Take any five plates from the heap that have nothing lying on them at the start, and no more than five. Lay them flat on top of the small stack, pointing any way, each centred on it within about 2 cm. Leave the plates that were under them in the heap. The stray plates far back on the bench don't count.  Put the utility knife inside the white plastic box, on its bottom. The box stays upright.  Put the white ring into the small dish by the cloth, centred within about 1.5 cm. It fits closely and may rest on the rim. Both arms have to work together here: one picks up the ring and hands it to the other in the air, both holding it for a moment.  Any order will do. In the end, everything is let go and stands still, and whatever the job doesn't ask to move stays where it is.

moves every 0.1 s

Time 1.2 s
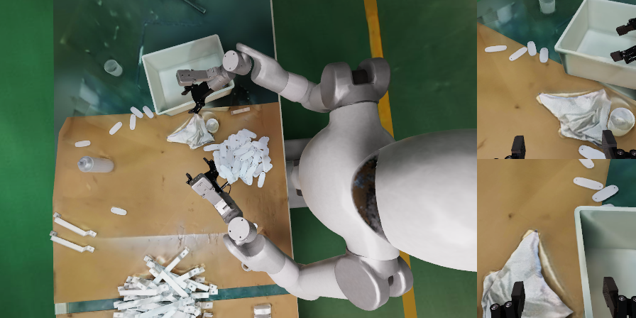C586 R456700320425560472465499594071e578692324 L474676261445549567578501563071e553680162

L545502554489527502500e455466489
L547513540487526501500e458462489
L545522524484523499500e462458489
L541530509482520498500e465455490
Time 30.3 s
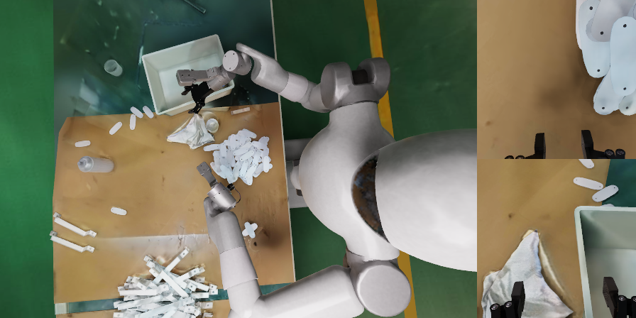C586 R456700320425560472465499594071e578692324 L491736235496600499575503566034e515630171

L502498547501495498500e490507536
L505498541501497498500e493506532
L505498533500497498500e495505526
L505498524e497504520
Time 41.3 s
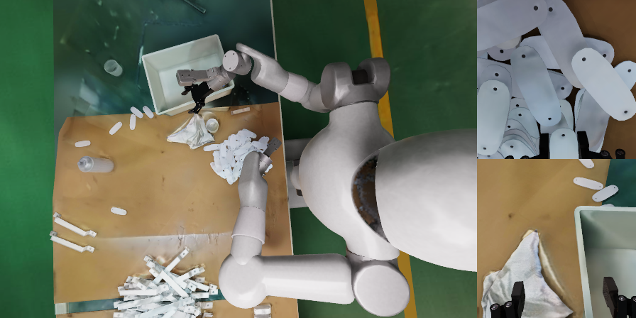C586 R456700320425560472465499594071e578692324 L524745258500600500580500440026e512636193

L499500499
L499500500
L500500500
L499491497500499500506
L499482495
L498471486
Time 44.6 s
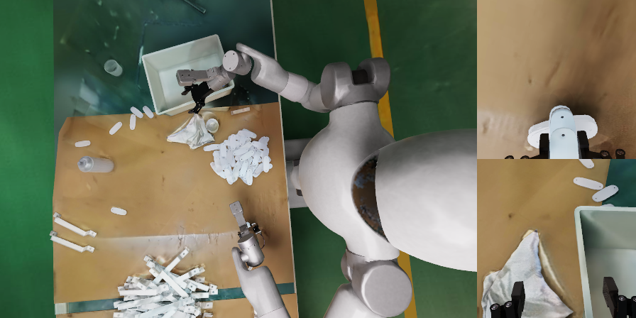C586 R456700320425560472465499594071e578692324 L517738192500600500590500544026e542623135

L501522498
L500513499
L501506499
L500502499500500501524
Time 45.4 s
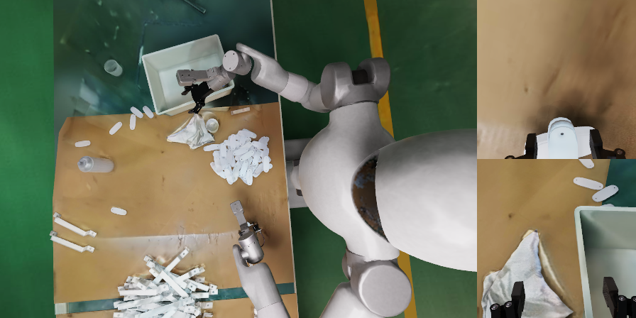C586 R456700320425560472465499594071e578692324 L518742192500600500590500544050e541625136

L500483499500500500508e508494494
L499472500500500500519
L498464501500500500515
L496476501501500501510
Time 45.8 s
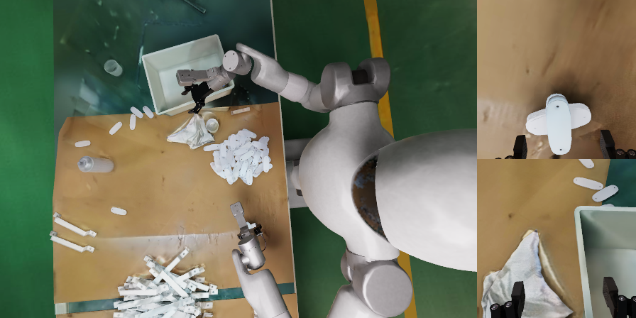C586 R456700320425560472465499594071e578692324 L518731192501600500590500544069e545621133

L496492500
hold
hold
hold
L498501499e501501499
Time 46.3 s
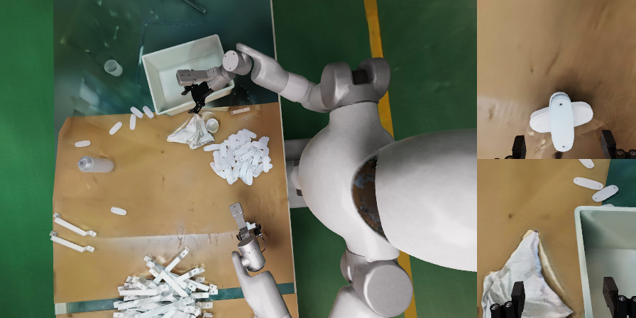C586 R456700320425560472465499594071e578692324 L517730191500600500590500544070e546620132

L492501497502498502500e506501497
L484502492505497504500e513501493
L479503486506497505500e519501490
L476503478506497506500e524501488
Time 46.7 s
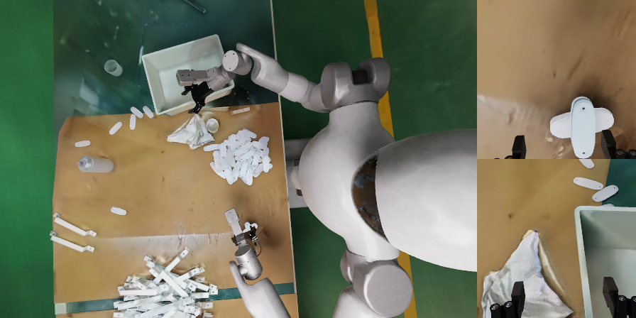C586 R456700320425560472465499594071e578692324 L510731188494599508589502546070e552621129

L478502472507498506500e528501488
L483502464506500505500e532501488
L489503457504502504500e534502489
L499504452502503502500e534503490
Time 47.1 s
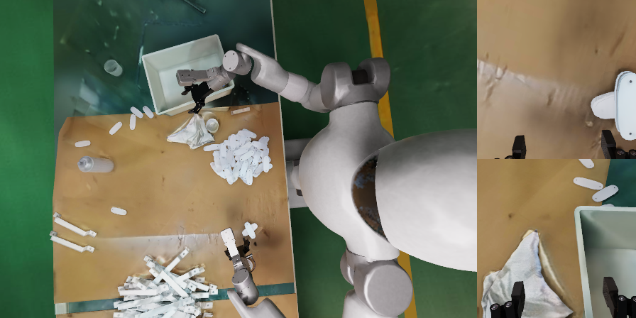C586 R456700320425560472465499594071e578692324 L504732174487598517590505543070e565621125

L509505449500505500500e534502492
L517506449498506498500e532502494
L522506452497505497500e529502496
L524505459497504496500e524502498
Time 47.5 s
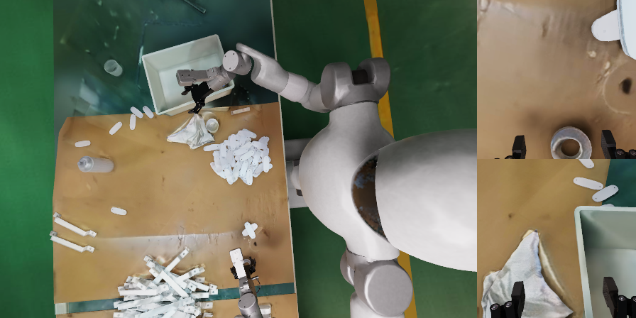C586 R456700320425560472465499594071e578692324 L512734154492599515594503533070e577622122

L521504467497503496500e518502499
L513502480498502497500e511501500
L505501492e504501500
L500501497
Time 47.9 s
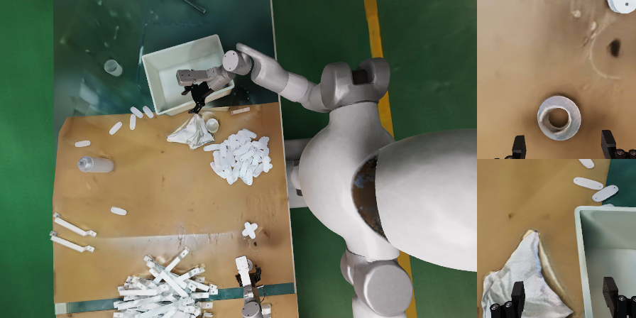C586 R456700320425560472465499594071e578692324 L517735148496599513595500531070e581623122

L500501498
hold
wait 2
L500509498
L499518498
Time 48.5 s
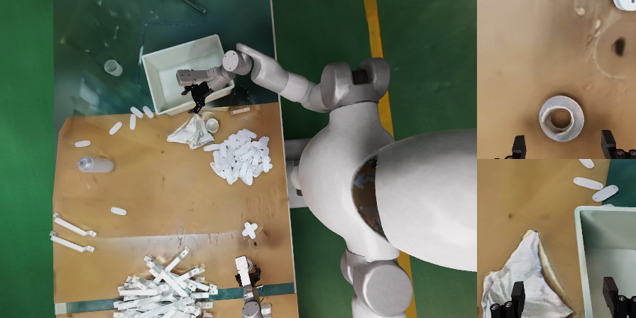C586 R456700320425560472465499594071e578692324 L516737147495599513595501531070e579623122

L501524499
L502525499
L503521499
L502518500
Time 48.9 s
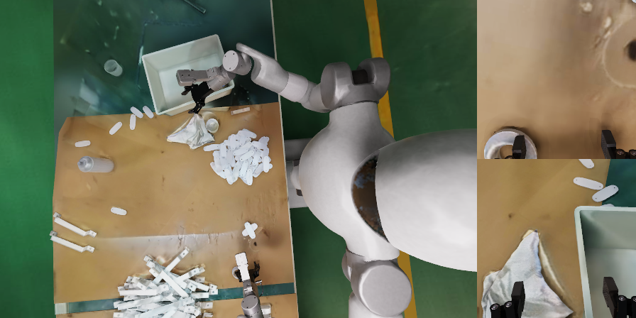C586 R456700320425560472465499594071e578692324 L516746147495599513595500531070e573624123

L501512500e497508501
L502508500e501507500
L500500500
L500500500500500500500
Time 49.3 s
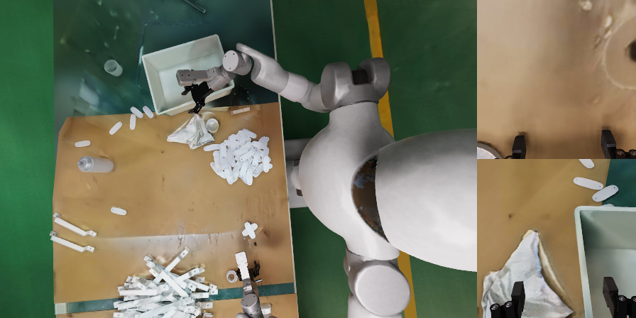C586 R456700320425560472465499594071e578692324 L516747147496599513595500531070e573626123

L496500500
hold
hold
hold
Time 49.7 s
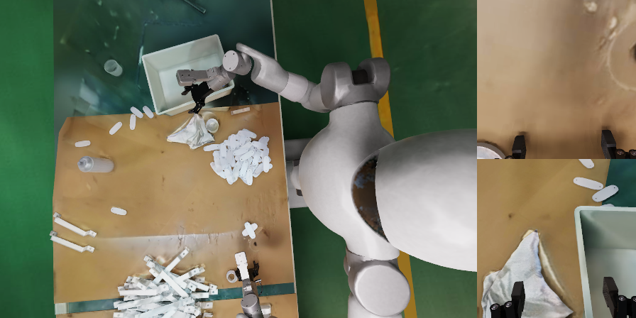C586 R456700320425560472465499594071e578692324 L515747147495599513595501531070e573626123

L497489498500500500480
L494477495500500500480
L482474488500499501494
L476480485
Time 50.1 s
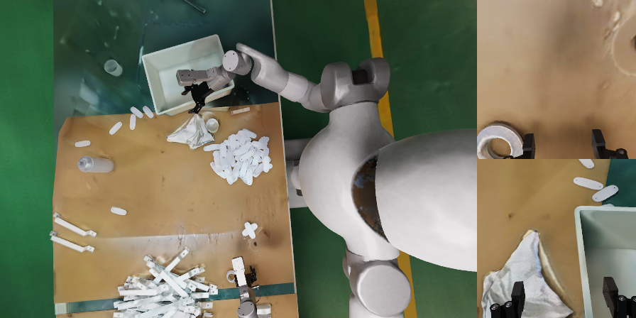C586 R456700320425560472465499594071e578692324 L512739144496599513595500531054e575624123

L482488488
L485493490500500500508
L484495489500500500508
L483495489500500501505
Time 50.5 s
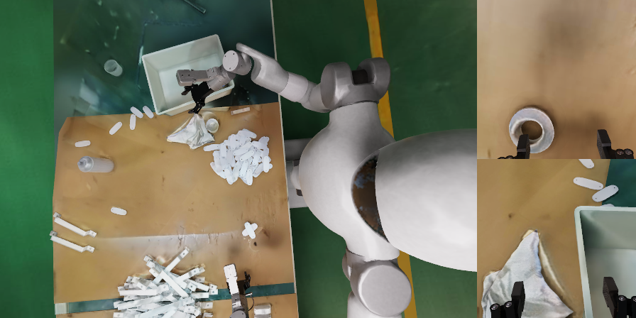C586 R456700320425560472465499594071e578692324 L505737139495599513595500531063e572624123

L491497494
L492497495500500500507
L491497495500500500507
L491497494500500500505
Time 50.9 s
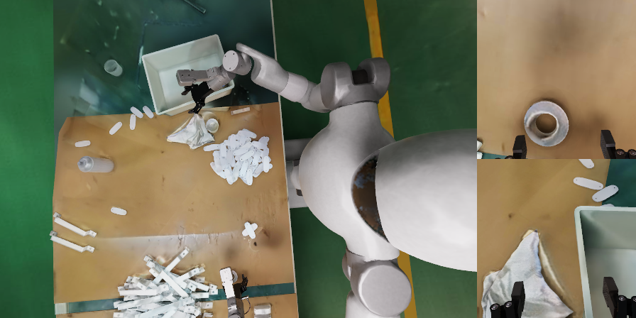C586 R456700320425560472465499594071e578692324 L502736137496599513595500531069e569624124

L493498495
L493498496
L493498496
L493498496
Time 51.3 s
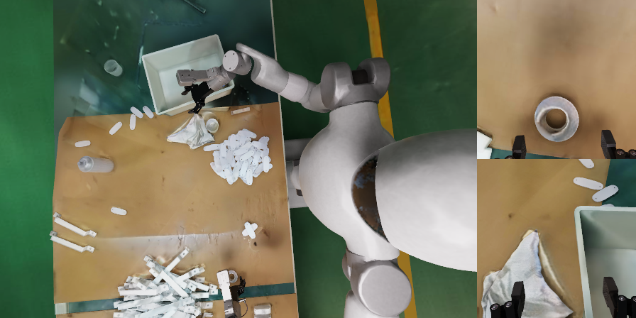C586 R456700320425560472465499594071e578692324 L500735135496599513595500531070e567624124

L496498497
L498499499
hold
hold
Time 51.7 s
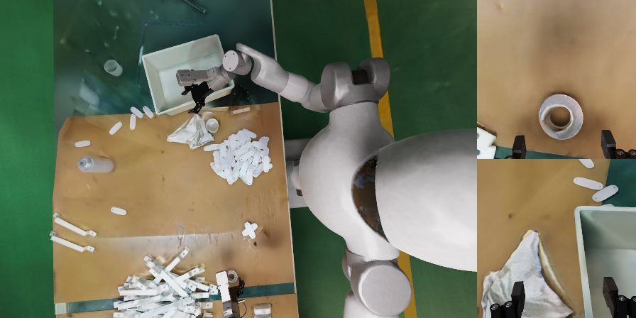C586 R456700320425560472465499594071e578692324 L499735134496599513595500531070e566625124

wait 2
L500509500
L500518500
L503524500
L503525499
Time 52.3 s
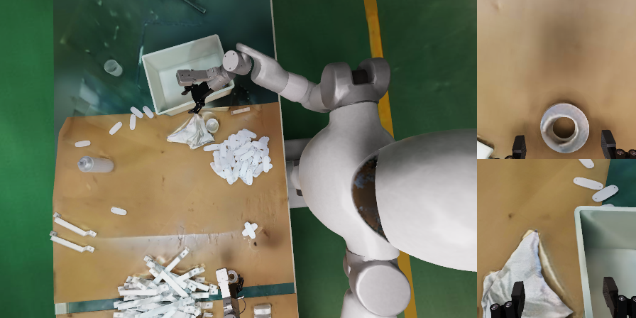C586 R456700320425560472465499594071e578692324 L498742134495599514595501531070e563626125

L503522499
L503518499
L503512500
L502508500
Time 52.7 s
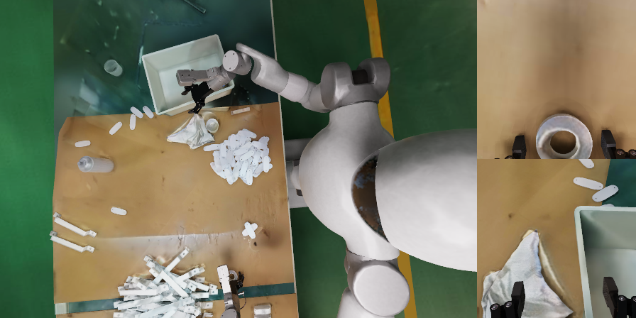C586 R456700320425560472465499594071e578692324 L499748134495599514595500531070e560629126

L501504500500500500473
L501502499500500500473
L501501499500500500482
L501502499499500500493
